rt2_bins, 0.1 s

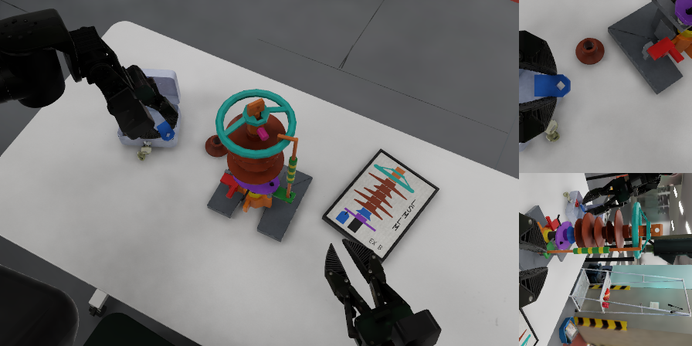R 438 -200 204, 63 75 -21, 77 -64 0, 19. L 532 218 98, 19 -22 -96, -82 51 -27, 27. Camera 157 -213 954, 40 22 -89, 49 -87 0

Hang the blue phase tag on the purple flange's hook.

0 128 128 128 128 128 128 205 120 115 130 111 129 153 212
